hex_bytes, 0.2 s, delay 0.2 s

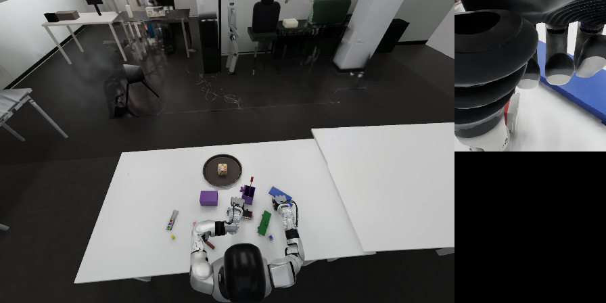R 263 1049 450, -3 100 -2, 7 -2 -100, 32, tips -7 -78 132, -8 -123 131, 4 -79 86, 19 -84 84, 33 -87 74. L 50 978 406, 0 100 3, 18 -3 98, 54, tips -16 65 137, -17 132 134, -1 79 85, 14 83 83, 28 83 77. Camera 1062, -1 77 64, 100 2 0

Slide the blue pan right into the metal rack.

7EE83D71F8017E37E091480080080080080080080080080080080080080080080083B8C374580080080054D800800800800800800800800800800800800800800800
